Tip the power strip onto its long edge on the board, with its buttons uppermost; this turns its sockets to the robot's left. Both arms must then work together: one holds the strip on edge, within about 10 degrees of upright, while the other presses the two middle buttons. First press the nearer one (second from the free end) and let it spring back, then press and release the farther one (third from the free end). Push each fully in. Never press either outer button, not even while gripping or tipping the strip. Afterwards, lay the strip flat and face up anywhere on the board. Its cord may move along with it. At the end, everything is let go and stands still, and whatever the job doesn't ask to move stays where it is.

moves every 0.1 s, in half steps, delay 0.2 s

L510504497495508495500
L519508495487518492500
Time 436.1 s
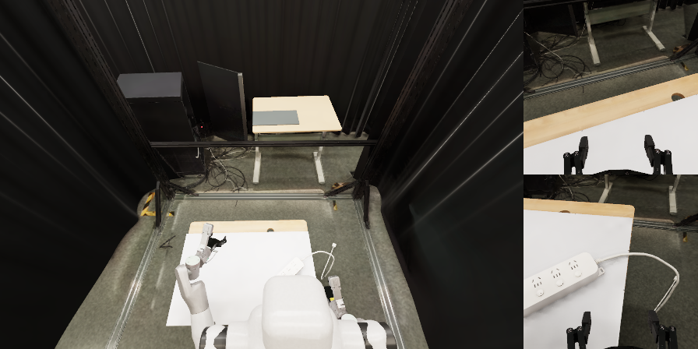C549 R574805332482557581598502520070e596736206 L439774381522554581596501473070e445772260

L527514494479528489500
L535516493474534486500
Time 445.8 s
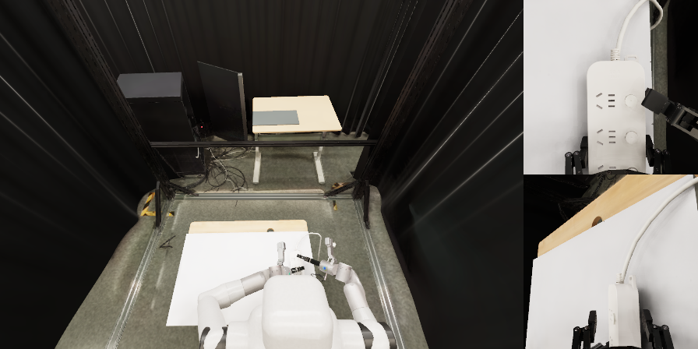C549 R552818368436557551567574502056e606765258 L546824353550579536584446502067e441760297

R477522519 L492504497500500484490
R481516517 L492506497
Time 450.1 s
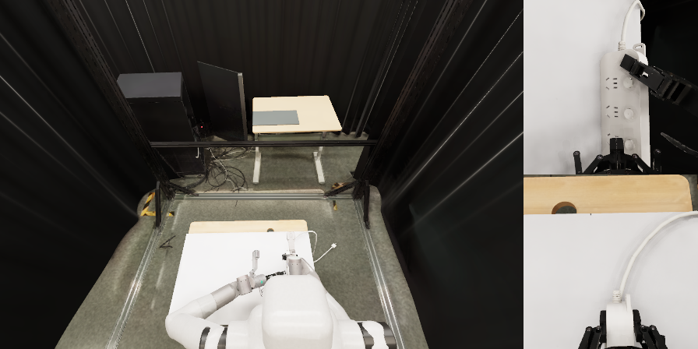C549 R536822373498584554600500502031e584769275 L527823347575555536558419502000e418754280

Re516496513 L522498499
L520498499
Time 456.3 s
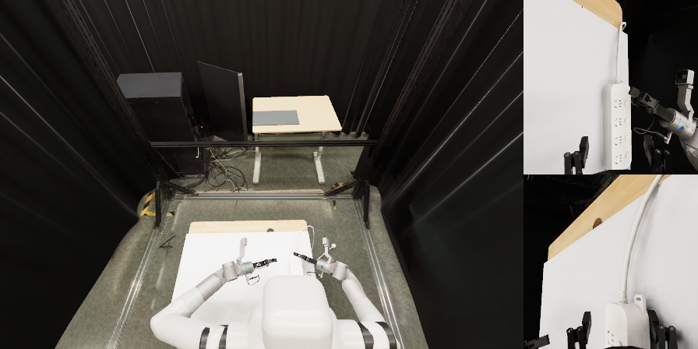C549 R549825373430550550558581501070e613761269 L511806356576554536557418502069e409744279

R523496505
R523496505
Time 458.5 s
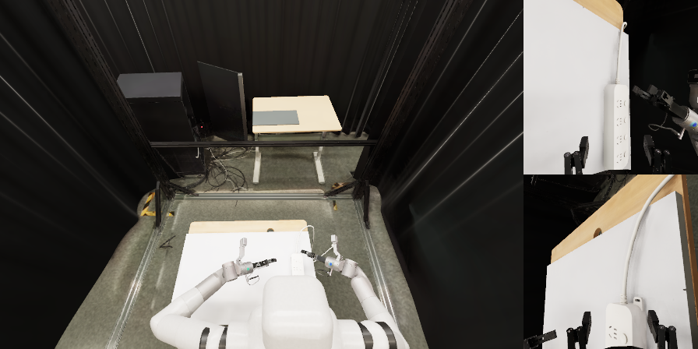C549 R560817374430550551558581501070e620758268 L510806356576554536557418502069e409744278

R518462499
R508484497
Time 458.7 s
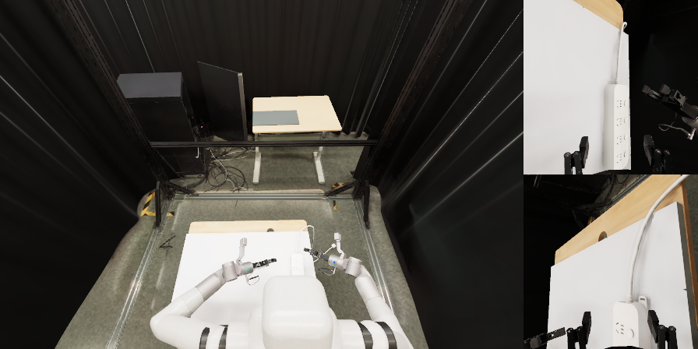C549 R563811374430550551558581501070e622756266 L510806356576554536557418502069e409744278

R504496499
R499502496
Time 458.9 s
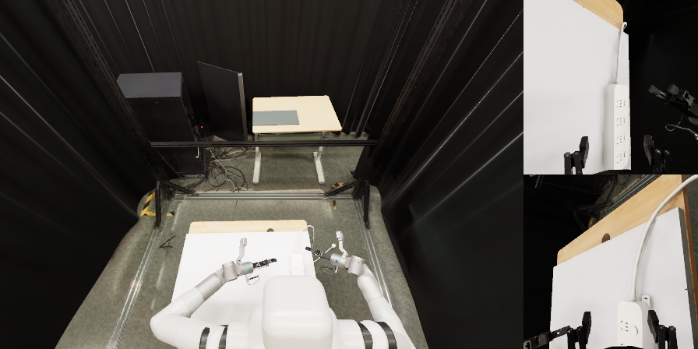C549 R565808374430550551559581502070e623755266 L510806356576554536557418502069e409744278

R499502496
hold
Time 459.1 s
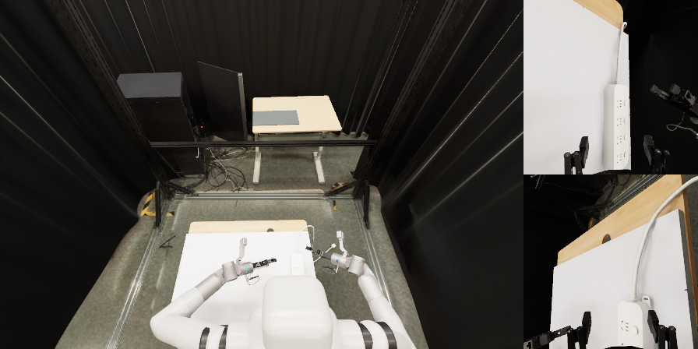C549 R565808374430550551559581502070e623755265 L510806356576554536557418502069e409744278

hold
hold
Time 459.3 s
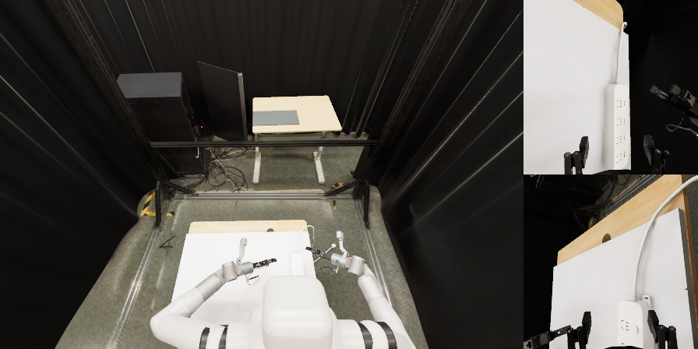C549 R565808374430550551559581502070e623755265 L510806356576554536557418502069e409744278

hold
hold
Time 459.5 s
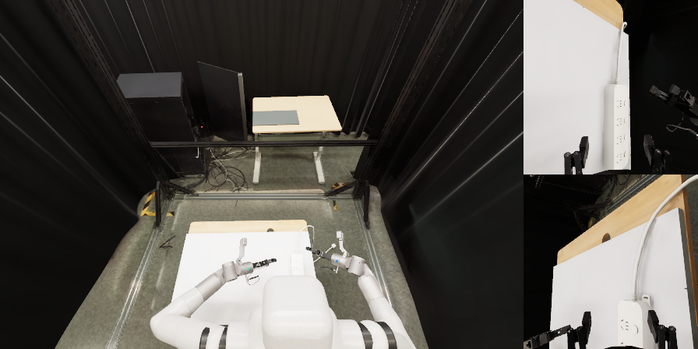C549 R565808374430550551559581501070e623755265 L510806356576554536557418502069e409744278

hold
hold
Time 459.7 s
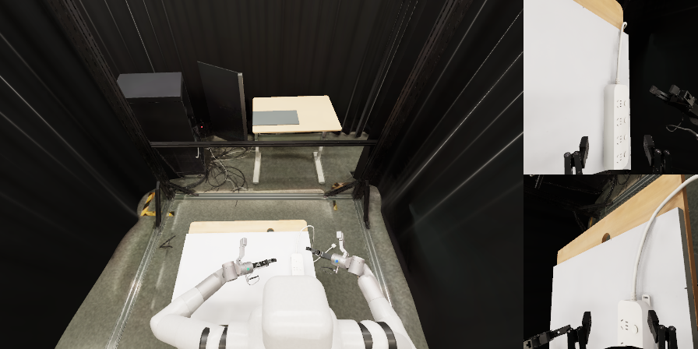C549 R565808374430550551559581501070e623755265 L510806356576554536557418502069e409744278

hold
hold
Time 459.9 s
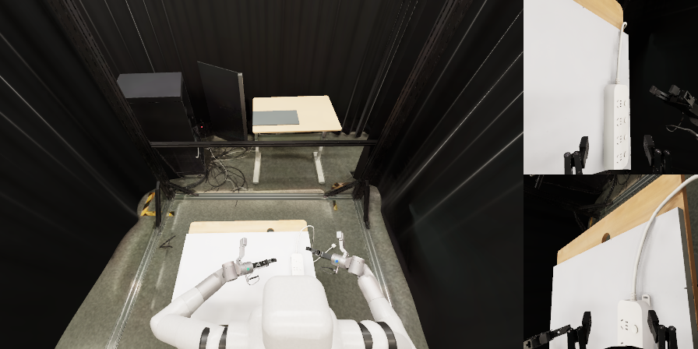C549 R565808374430550551559581501070e623755265 L510806356576554536557418502069e409744278

hold
hold
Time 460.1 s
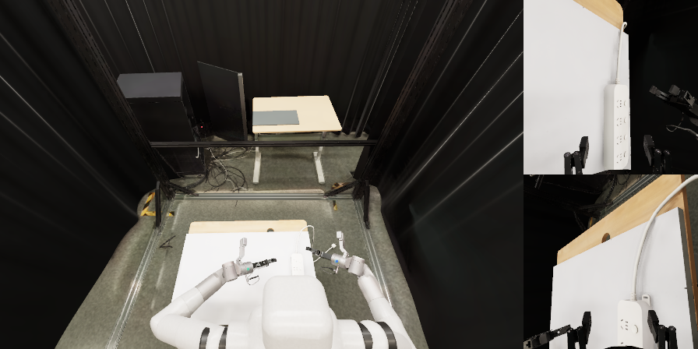C549 R565808374430550551559581501070e623755265 L510806356576554536557418502069e409744278

hold
hold
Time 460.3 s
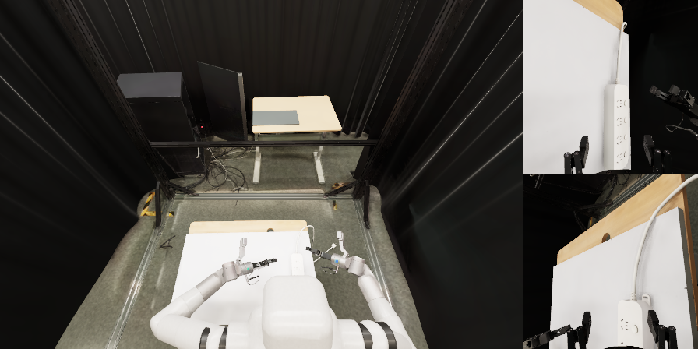C549 R565808374430550551559581501070e623755265 L510806356576554536557418502069e409744278

hold
hold
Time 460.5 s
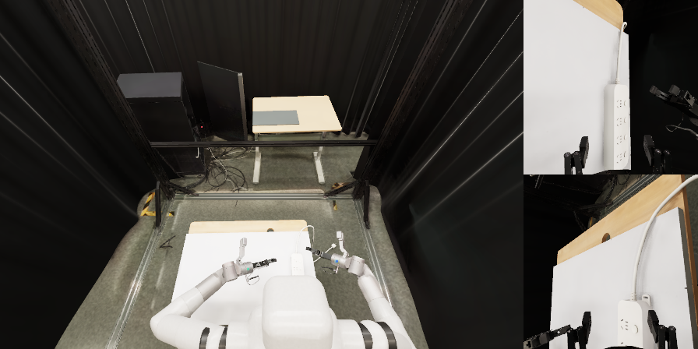C549 R565808374430550551559581501070e623755265 L510806356576554536557418502069e409744278

done
